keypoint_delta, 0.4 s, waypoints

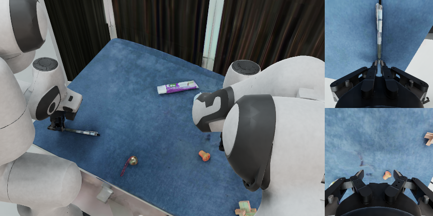R 206 888 560, 0 100 0, -29 0 -96, 85. L -374 964 657, -12 99 2, -18 0 -98, 9. Camera 986, 0 79 61, 100 0 0

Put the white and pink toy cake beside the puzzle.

R466516660507501503494501498 L501500501502501508499500491
